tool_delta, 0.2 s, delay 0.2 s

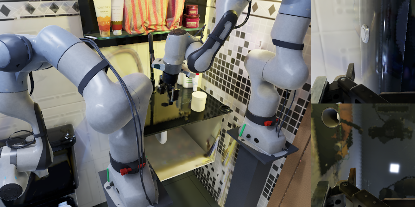R 54 539 961, -11 98 14, 43 17 -88, 88. L -620 742 782, -40 32 86, 14 95 -29, 88. Camera 836, 0 51 86, 100 0 0

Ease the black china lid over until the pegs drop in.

R500500500 L499501501500500500500
